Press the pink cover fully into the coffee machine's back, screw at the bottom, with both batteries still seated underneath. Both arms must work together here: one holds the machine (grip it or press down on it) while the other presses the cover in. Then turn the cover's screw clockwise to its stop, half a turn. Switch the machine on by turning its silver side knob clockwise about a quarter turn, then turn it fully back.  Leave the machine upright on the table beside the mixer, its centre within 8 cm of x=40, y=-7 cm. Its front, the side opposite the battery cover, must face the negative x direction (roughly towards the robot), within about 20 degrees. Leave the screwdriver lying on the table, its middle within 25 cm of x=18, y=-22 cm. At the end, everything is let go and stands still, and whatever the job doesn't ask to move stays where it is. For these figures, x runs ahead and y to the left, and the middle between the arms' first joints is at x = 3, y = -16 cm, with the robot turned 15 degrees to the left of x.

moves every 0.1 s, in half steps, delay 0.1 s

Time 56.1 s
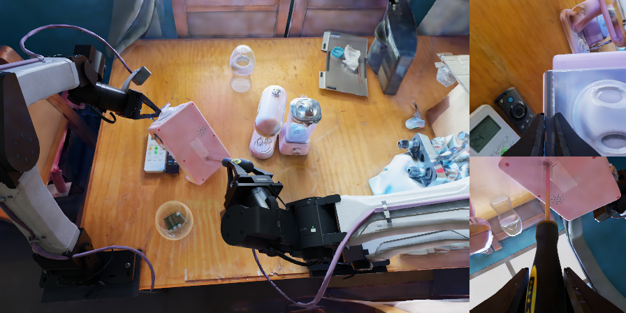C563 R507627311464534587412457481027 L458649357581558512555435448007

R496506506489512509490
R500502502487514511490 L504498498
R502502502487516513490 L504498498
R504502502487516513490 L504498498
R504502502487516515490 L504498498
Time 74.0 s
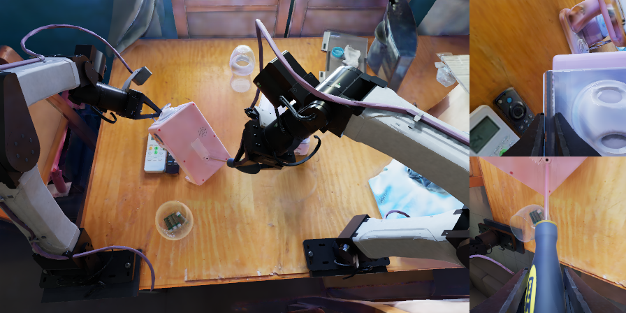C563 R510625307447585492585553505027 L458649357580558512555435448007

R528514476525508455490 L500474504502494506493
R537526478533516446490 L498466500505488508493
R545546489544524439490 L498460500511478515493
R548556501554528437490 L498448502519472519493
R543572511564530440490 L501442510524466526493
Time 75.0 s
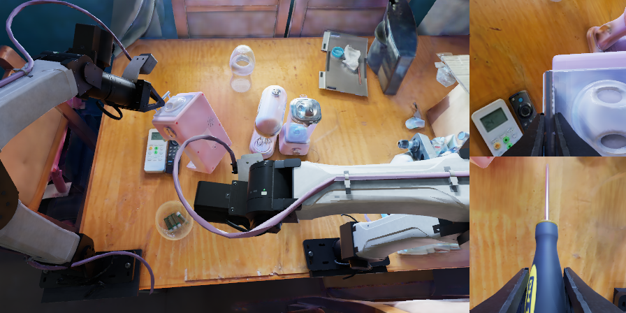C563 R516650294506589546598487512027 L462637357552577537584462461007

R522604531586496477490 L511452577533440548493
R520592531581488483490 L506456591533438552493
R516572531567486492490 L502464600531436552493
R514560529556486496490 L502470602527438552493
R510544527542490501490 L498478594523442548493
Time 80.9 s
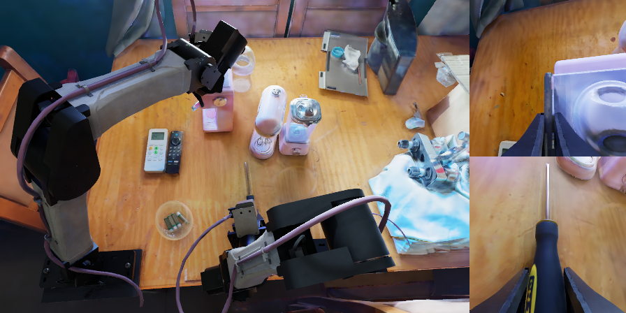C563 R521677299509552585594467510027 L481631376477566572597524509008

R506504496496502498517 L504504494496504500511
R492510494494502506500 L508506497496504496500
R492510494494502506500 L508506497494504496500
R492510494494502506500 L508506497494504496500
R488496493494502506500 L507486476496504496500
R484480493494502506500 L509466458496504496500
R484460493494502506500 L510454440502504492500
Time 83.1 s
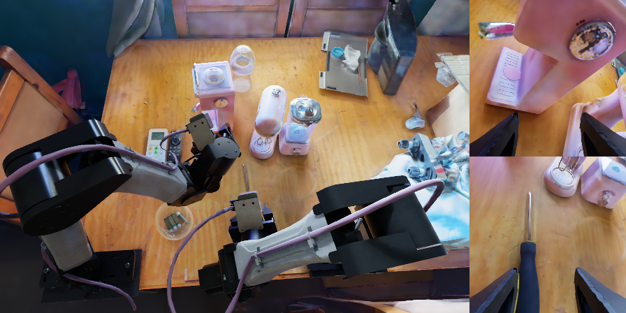C563 R521663298511553584594466509044 L498652350511530595582443509048

L491422521524482475500
L489430519521484479500
L489438517517484483500
L491446513513488485500
L495458510511492489500
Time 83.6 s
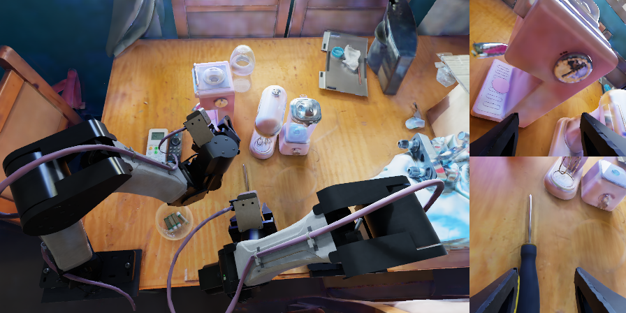C563 R521663298511553584594466509044 L497647352507523597577437509048

L498468506506496492500
L500482502
L502494500
hold
L502506500
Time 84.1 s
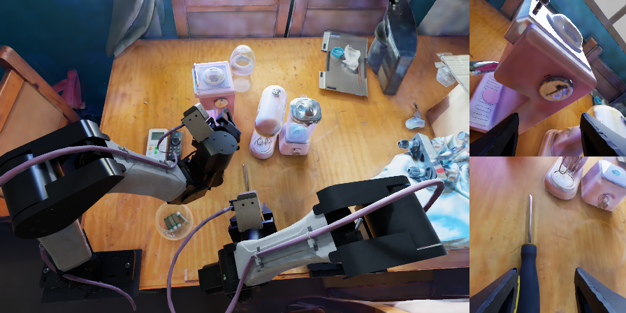C563 R521663298511553584594466509044 L497642353506518598574433508048

L502506500
L502506498
L502508498
L500506498
L500506500
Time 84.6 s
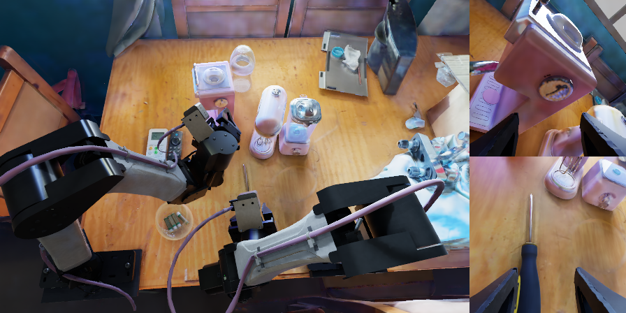C563 R521663298510553584594467509044 L497642353506519598574433508048

L502504500
L502504500
hold
hold
hold
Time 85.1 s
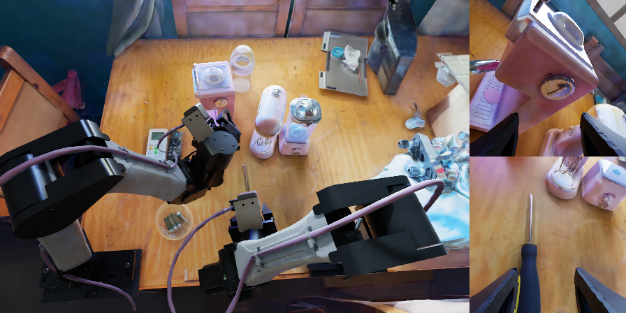C563 R521663298510553584594467509044 L497642352506519598574434508048

hold
hold
hold
L506500506500504500500
L513496511500506500500
L513496523
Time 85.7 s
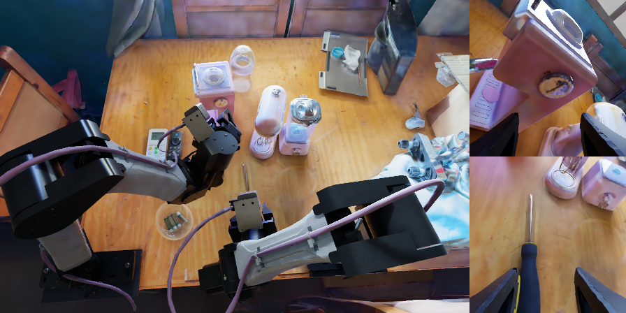C563 R521663298511553584594467509044 L498642353508520598574433507048

L506498532
L500506532
L498516528498502506500
L501522522498502506500
L503520520498502506500
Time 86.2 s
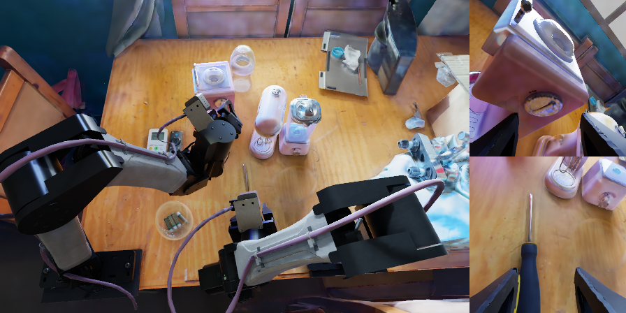C563 R521663298511553584594467509044 L498640358509519598573432506048

L501518518
L501514516
L501514514
L501516512
L501518512
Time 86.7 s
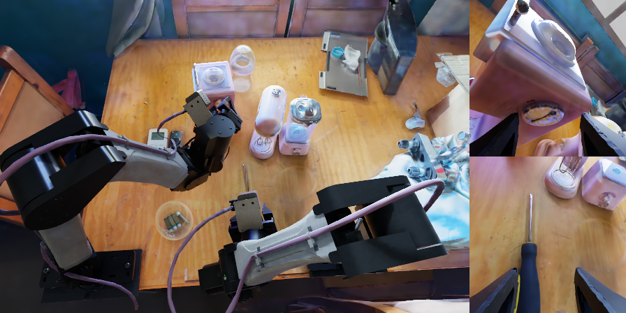C563 R521663298511553584594467509044 L498640360510519598573432506048

L499518510
L499518508
L500518506500500506495
L500518506500500506495
L500516506500500504492
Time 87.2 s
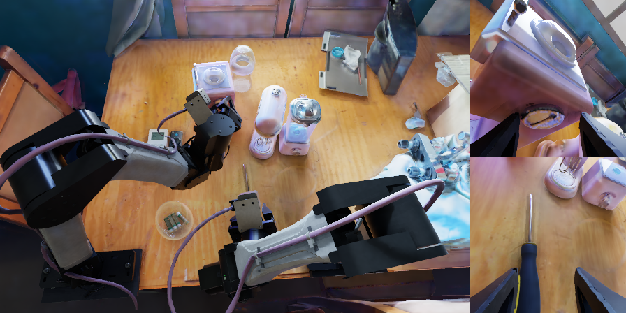C563 R521663298511553584594466509044 L498641361510519598574433506044

L500514506500498502492
L500510504500498502492
L500504504500498500492
L498498502500498500492
L498498502500498500492
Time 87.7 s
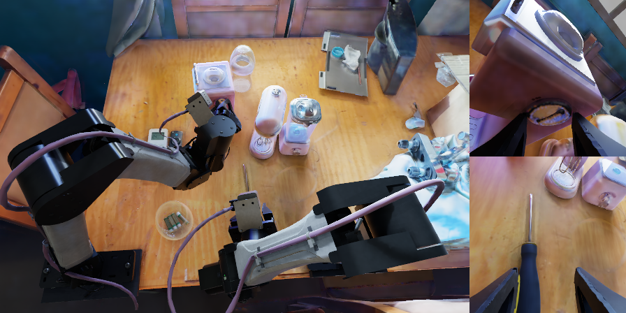C563 R521663298511553584594466509044 L499643361510520598575434506035

L498498502500498500495
L498498502500498500506
hold
hold
hold
hold
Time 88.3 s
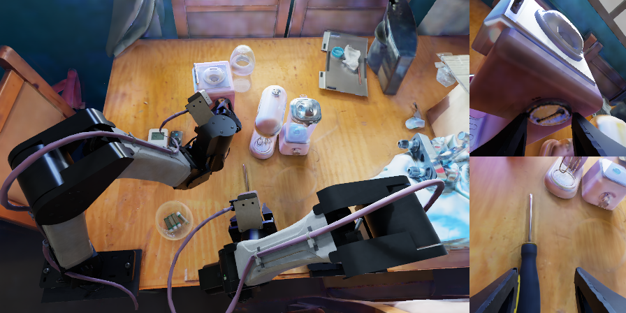C563 R521663298511553584594466509044 L499642361510520598575434506034

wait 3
L498498500499500516500
L498498500498500532500
L498498500497500554500
L498498498495500572500
L498498494494500590500
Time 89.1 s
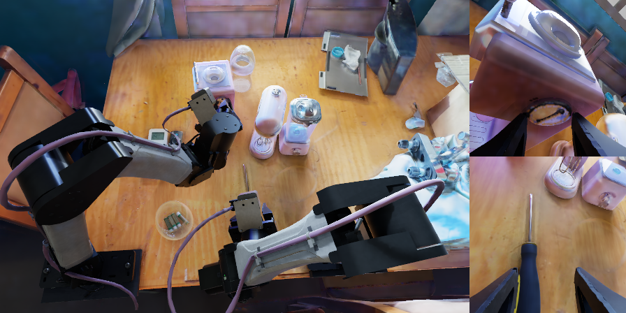C563 R521663298511553584594467509044 L498643363505523597586449508034

L496498494494500600500
L497498492493500610500
L499498492493502614500
L499496492493502616500
L499498490493502616500
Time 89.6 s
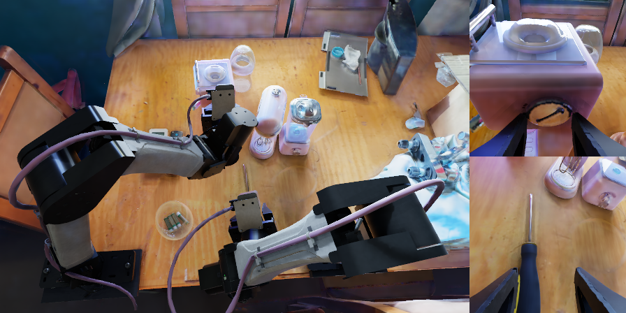C563 R521663298511553584594467509044 L498642363490526596599510507034

L497498490491500610500
L497498490491500604500
L497498490492500590500
L497500490493500578500
L499500490497500554500
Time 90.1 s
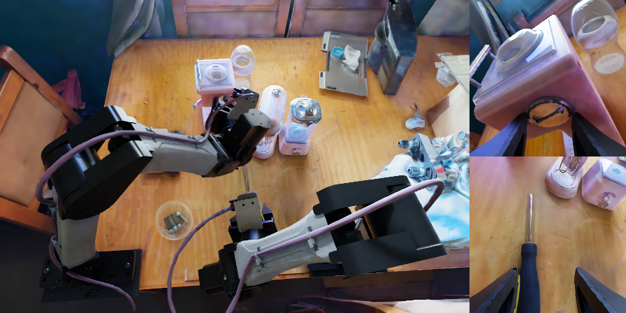C563 R521663298511553584594467509044 L497642363477521595577564505034

L505500490498500532500
L508498493499502514500
L510498493502502506500
L510500493
L510500493
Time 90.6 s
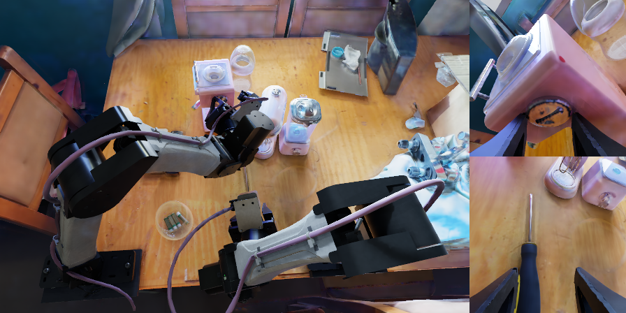C563 R521663298511553584594467509044 L497642363474518595567574504034

L508500493
L508500493
L506500494
L504500496
hold
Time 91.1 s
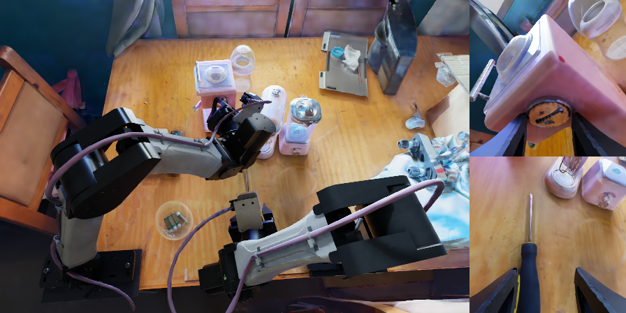C563 R521663298511553584594467509044 L498642362475517595566575504034

hold
hold
L498500502501500482500
L498500502502500466500
L498500500504500442500
L498500500503502426500
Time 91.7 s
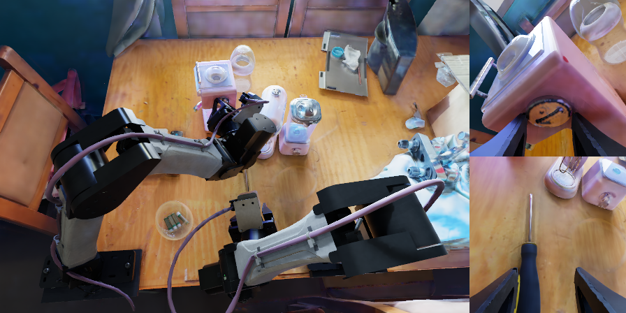C563 R521663298511553584594467509044 L498642362475518595575566507034

L498500500504504410500
L498498500504506400500
L502498498505508390500
L502498500505508384500
L502496500505506384500
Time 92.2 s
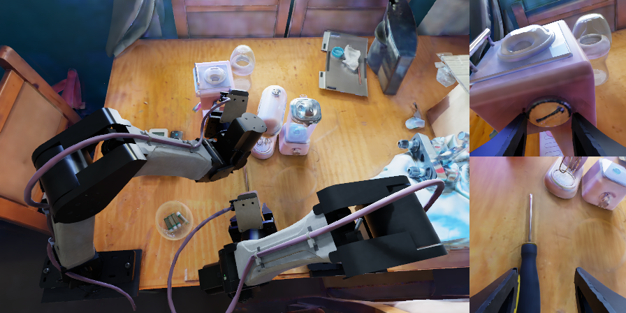C563 R521663298511553584594467509044 L498642361489523597599513509034

L502496502503506384500
L502496502503506392500
L500496502502506398500
L500496502502504412500
L498496502501504424500
